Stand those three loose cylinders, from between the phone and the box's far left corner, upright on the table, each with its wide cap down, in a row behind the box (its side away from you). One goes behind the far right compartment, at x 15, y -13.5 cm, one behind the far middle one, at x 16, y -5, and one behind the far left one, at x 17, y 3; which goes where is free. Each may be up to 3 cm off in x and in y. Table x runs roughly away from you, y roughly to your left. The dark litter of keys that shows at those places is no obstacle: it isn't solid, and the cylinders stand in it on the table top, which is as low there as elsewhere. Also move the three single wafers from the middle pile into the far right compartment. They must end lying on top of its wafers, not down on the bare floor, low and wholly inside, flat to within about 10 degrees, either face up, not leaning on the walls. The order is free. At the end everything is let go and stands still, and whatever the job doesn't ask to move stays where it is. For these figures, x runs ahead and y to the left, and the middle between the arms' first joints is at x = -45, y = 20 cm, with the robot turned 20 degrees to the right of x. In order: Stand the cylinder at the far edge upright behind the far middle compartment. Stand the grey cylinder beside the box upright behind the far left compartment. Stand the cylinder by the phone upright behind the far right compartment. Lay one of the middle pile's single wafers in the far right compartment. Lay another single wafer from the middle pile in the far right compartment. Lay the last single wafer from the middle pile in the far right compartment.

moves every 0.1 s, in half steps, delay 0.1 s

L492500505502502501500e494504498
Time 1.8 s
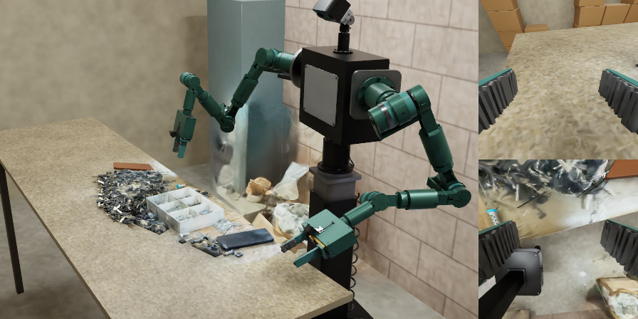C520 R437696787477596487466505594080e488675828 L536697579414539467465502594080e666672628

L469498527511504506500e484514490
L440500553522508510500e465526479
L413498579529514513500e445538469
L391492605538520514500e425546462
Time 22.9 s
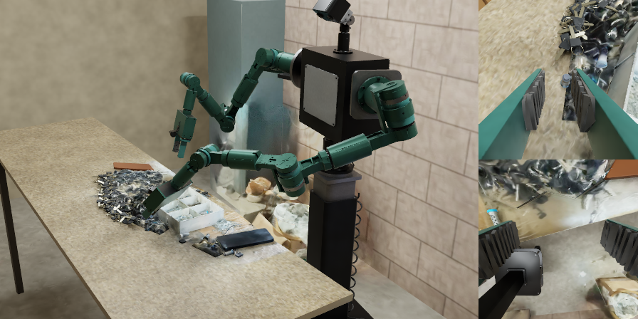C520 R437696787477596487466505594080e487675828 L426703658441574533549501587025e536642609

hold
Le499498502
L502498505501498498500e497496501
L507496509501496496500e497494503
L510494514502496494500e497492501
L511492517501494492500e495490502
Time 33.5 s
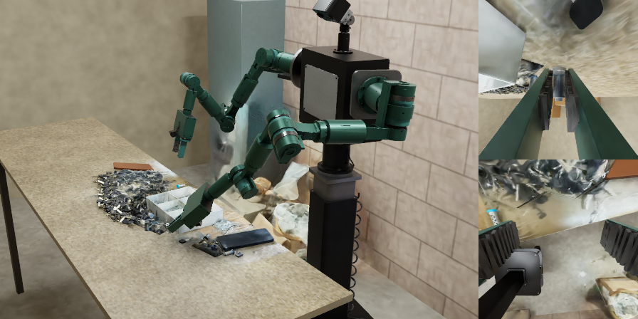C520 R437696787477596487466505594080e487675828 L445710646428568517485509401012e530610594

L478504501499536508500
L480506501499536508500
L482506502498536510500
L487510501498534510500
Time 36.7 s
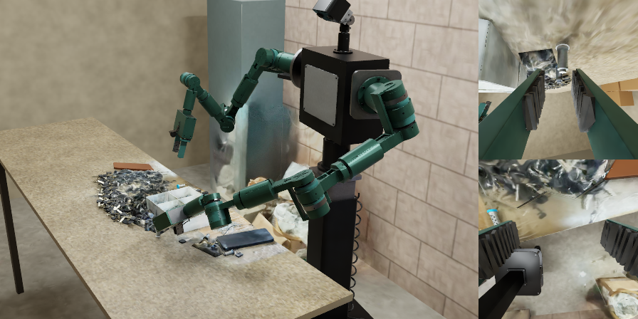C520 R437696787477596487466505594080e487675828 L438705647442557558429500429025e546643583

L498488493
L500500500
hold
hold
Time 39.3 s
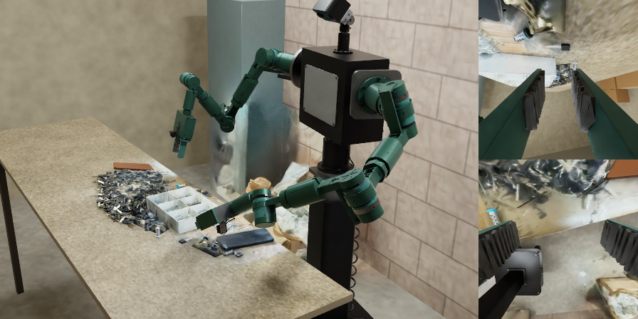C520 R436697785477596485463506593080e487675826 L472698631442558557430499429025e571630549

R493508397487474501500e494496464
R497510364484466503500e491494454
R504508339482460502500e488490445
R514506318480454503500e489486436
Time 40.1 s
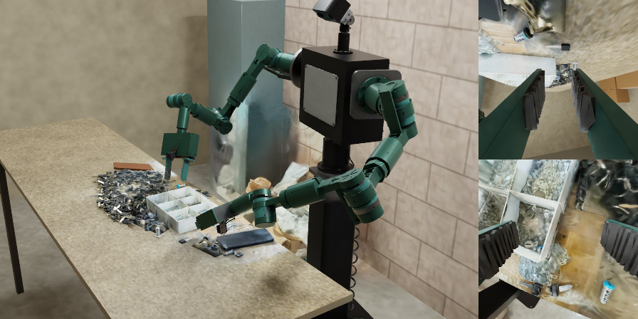C520 R444700715491586450417521552080e484669803 L472698631442558557430499429025e571630549

R584492313481454516500e492464429
R586494329485458518500e493460431
R585498350487462519500e493458433
R577500371488466521500e494458440
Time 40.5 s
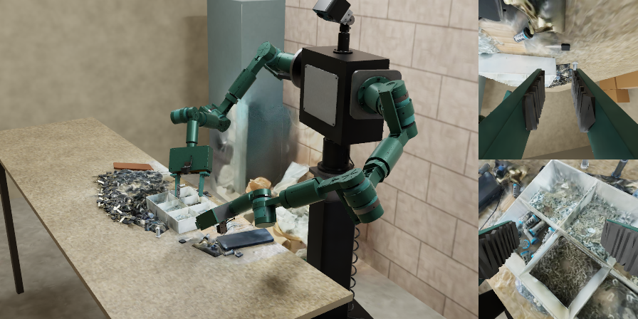C520 R462699679499579439403514521080e482661789 L472698631442558557430499429025e571630549

R567504393490470522500e496460447
R554504411492474523500e498462452
R541502428492478521500e500466460
R531502445494482517500e499472468
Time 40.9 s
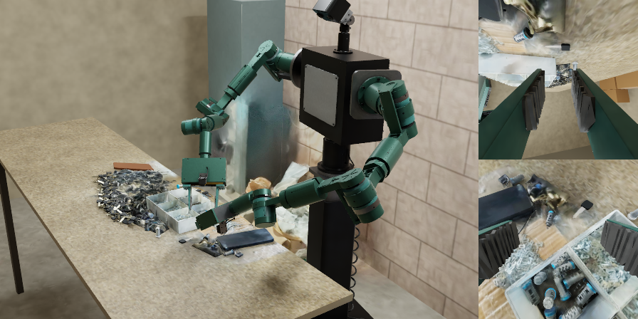C520 R472700661499575434400501503080e482654780 L472698631442558557430499429025e571630549

R519502465495488513500e499478478
R511502481497494508500e500488487
R503500492e500494494
hold
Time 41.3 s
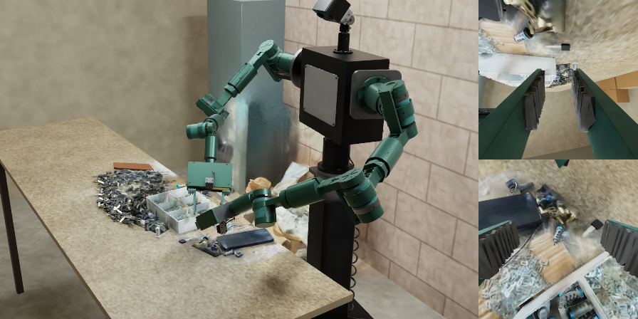C520 R476701655498573432400493495080e481651776 L472698631442558557430499429025e571630549

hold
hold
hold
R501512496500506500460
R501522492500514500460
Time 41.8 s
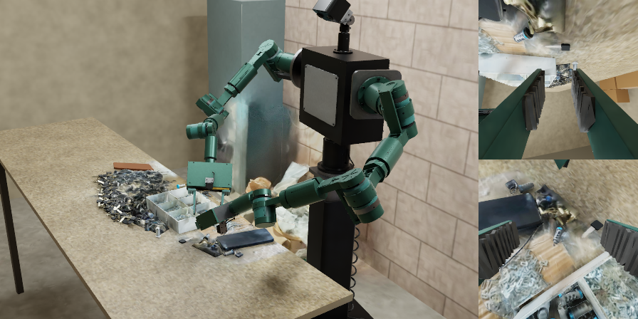C520 R476701654497573431400493497071e482651776 L472698631442558557430499429025e571630549

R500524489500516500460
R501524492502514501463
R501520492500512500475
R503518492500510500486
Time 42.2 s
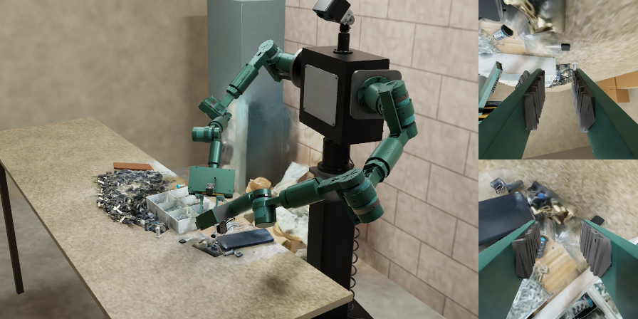C520 R476705652490573432400493507033e485652774 L472698631442558557430499429025e571630549

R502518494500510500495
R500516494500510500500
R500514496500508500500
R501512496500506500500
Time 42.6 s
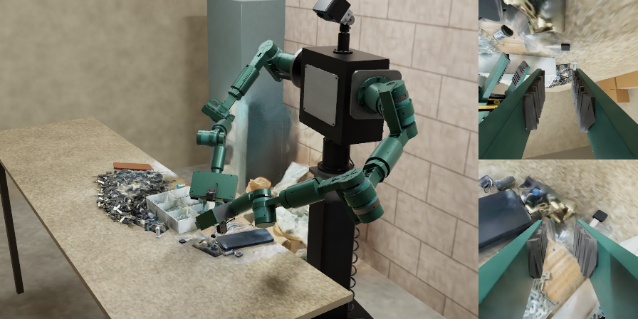C520 R476709651485573433401493514025e488654772 L472698631442558557430499429025e571630549

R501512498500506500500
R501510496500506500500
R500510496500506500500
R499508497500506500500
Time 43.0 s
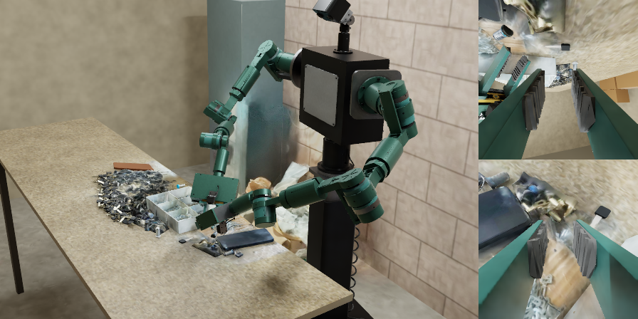C520 R476711650482573434402493519024e490655770 L472698631442558557430499429025e571630549

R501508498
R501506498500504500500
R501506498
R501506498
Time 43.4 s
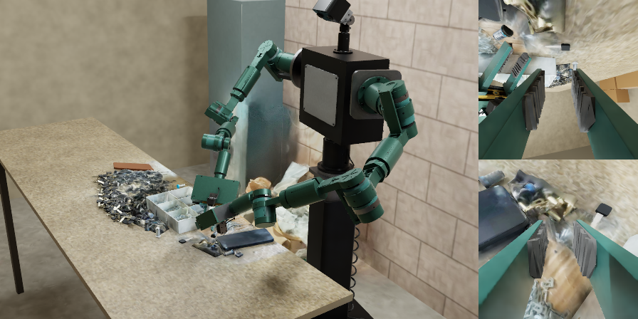C520 R476713650480573435403493522024e492655770 L472698631442558557430499429025e571630549

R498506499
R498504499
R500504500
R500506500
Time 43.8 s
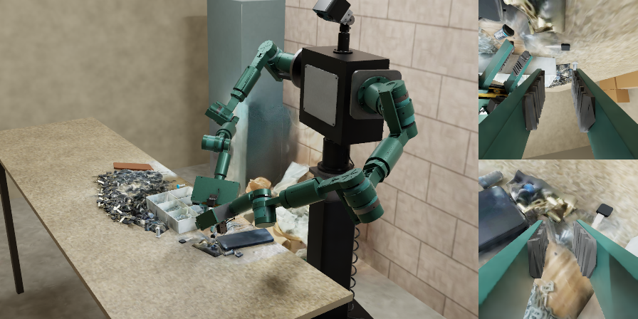C520 R475713649480572434403493522024e492655769 L472698631442558557430499429025e571630549

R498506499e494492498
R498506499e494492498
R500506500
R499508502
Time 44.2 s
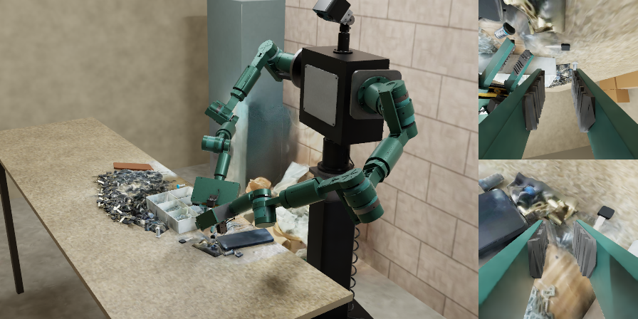C520 R475713648480572433403493522024e492654769 L472698631442558557430499429025e571630549

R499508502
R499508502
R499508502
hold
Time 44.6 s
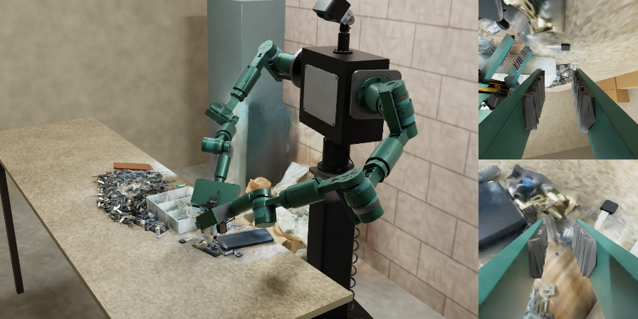C520 R475716649480573435403493522024e492654769 L472698631442558557430499429025e571630549

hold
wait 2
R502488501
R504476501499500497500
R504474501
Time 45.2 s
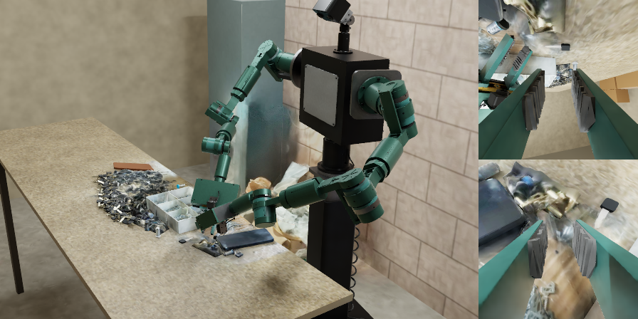C520 R476715649480573435403494522024e492654769 L472698631442558557430499429025e571630549

R508484503500504496500
R511492504500504496500
R511496504500502496500
R510494502500502496500
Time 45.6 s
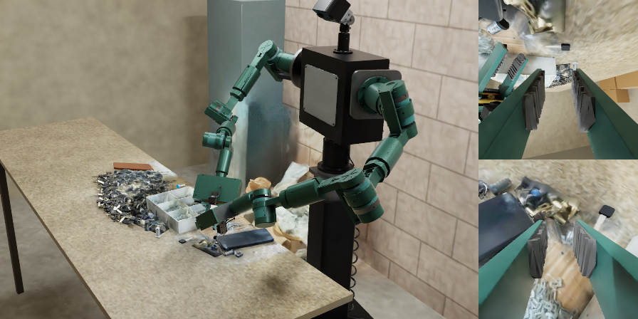C520 R477711649481573434403496524024e491654769 L472698631442558557430499429025e571630549

R509496503500504496500
R508496503
R508498501499502497500
R506498502
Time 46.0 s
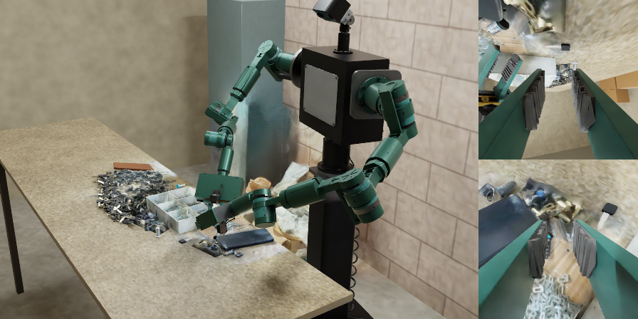C520 R479710650482573434403499526024e491655770 L472698631442558557430499429025e571630549

R506500502
R506502502499502497500
R506502502
R506502502499500497500e493494502
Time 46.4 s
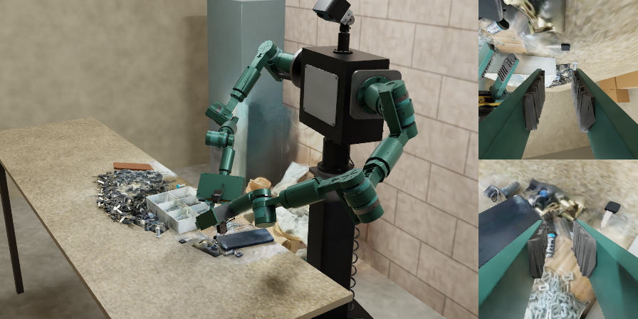C520 R481710650482573434404501527024e491656770 L472698631442558557430499429025e571630549

R504500501501500498500e491492501
R503502503501502498500
R504500501
R504502501501500498500
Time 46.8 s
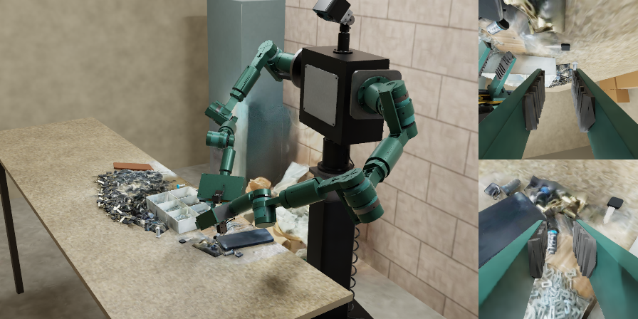C520 R481710651483573434404502527024e491655771 L472698631442558557430499429025e571630549

R504500501499500497500
R506500502
R506502502501502498500
R504502501
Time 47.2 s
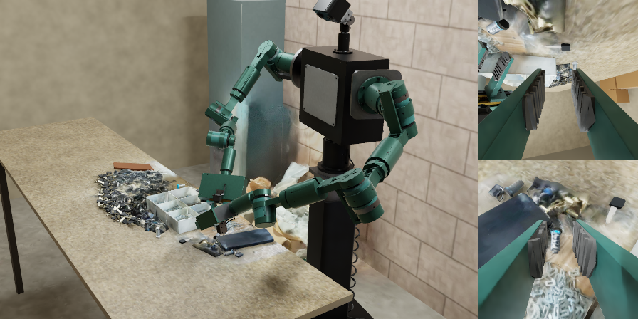C520 R482710651483573434404503528024e491656771 L472698631442558557430499429025e571630549

R504502501501502498500
R504500501
hold
hold
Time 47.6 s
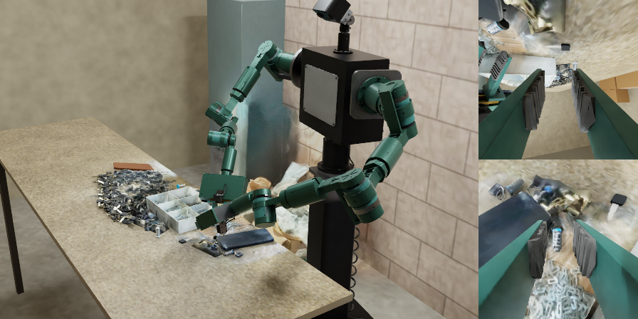C520 R483710651483573434404504529024e491656771 L472698631442558557430499429025e571630549

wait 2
R500506500498502499500
R501510498498504499500
R500510500500504500500
R501508498500504500500
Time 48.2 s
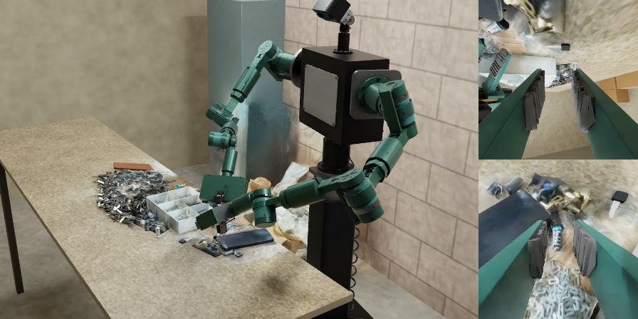C520 R483711651483573434405505530024e492657771 L472698631442558557430499429025e571630549

R500508500
R500506500500504500500
R500506500
R503506499
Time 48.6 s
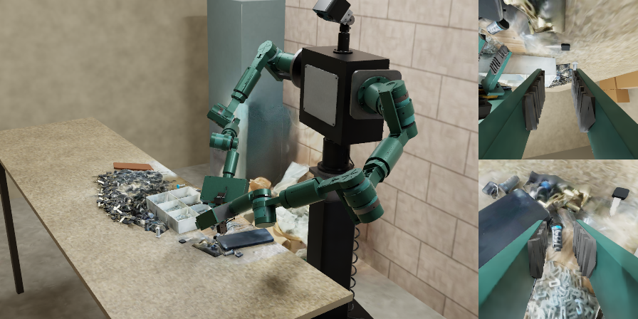C520 R483713651481573434406505533024e493657771 L472698631442558557430499429025e571630549

R501506498
R501504498
R500504500
R500504500
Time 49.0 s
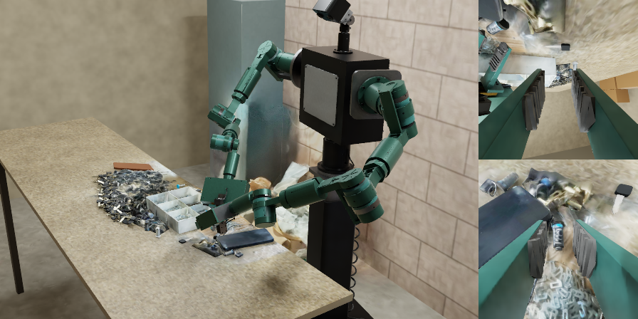C520 R483714651481573434406505533024e494658770 L472698631442558557430499429025e571630549

R500504500e494492498
R501504498e494492498
R500506500
R500504500
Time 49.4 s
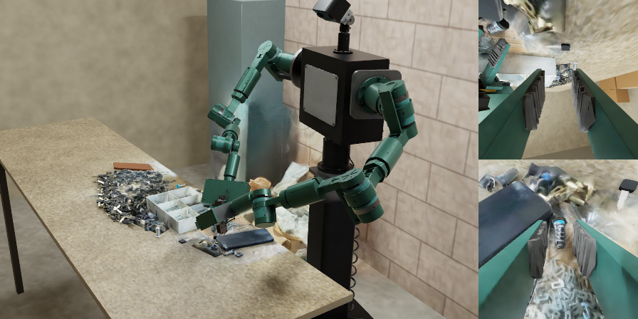C520 R484715651481573434406505533024e493657770 L472698631442558557430499429025e571630549

R501504498
R499506497
hold
hold
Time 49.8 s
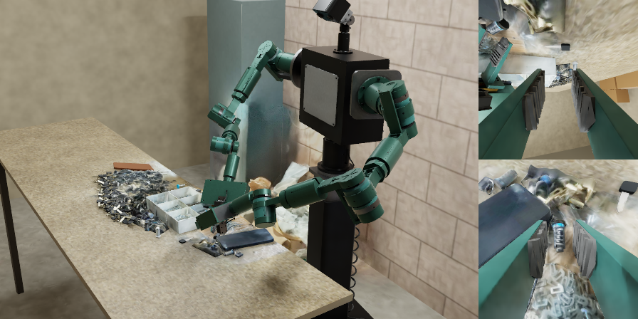C520 R483715650481573434406505533024e494657770 L472698631442558557430499429025e571630549

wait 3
R499502502
R500504500
R500504500500500500495
R500502500500500500495
R502500501500500500490
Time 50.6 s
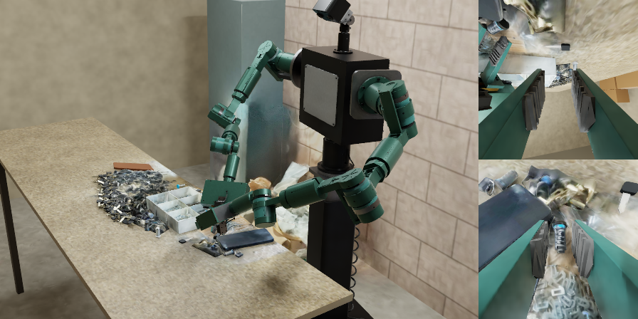C520 R484715650481572434406505533021e494657770 L472698631442558557430499429025e571630549

R501500503500500500490
R499500502500500500492
R498500499500500500493
R500500500500500500494
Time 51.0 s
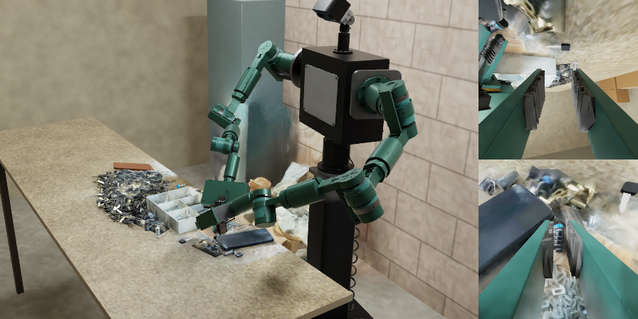C520 R484715650481572434406505533012e494657770 L472698631442558557430499429025e571630549

R500500500500500500494
R500500500500500500495
R500500500500500500495
R500488500500500500505
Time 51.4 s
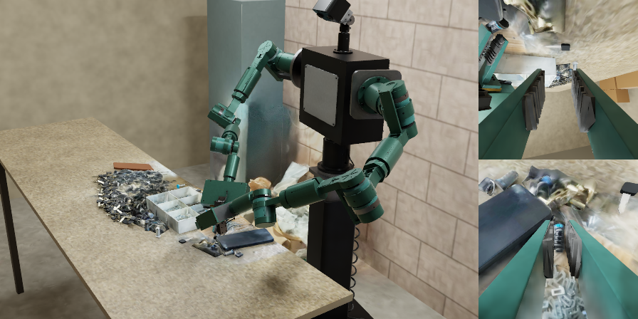C520 R484715650481572434406505533011e494657770 L472698631442558557430499429025e571630549

R500476500
R500472500
R500478500
R498476499
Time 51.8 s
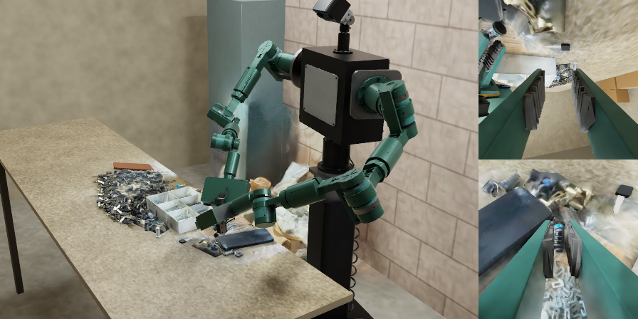C520 R484712651481573435406505533011e493656770 L472698631442558557430499429025e571630549

R498472499
R501470498
R501470498
R499476497
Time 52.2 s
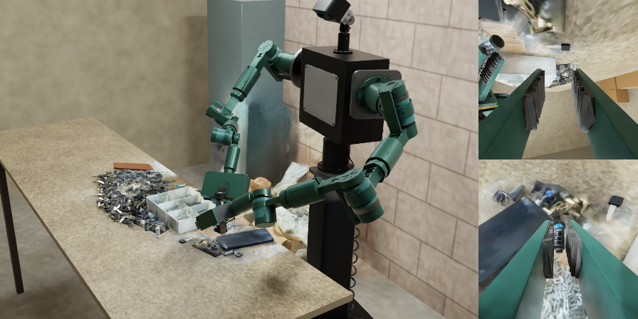C520 R484708651481573435406505533011e491655770 L472698631442558557430499429025e571630549

R498486499508472524500
R500496500516444550500
R498496499516436559500
R498498499516434559500
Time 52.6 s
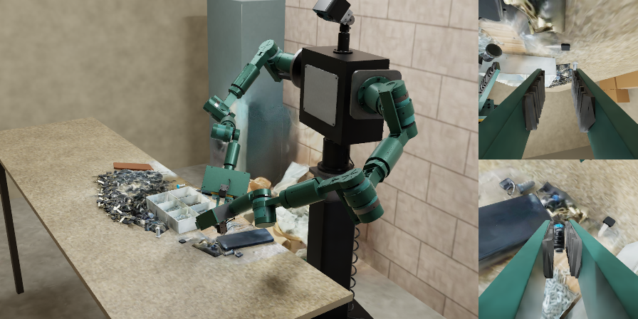C520 R484705651481574435403474499011e487649769 L472698631442558557430499429025e571630549

R499496497517434557500
R497496497517436557500
R498498499515436557500
R498498499515434559500
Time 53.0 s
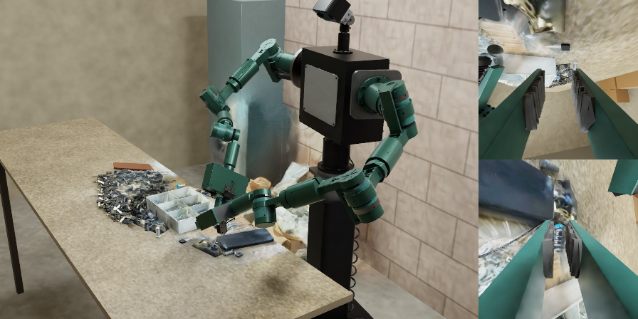C520 R484705651481574435436441451011e482640767 L472698631442558557430499429025e571630549

R499496497516436559500
R499496497516436559500
R501496498517436557500
R498498499517436557500
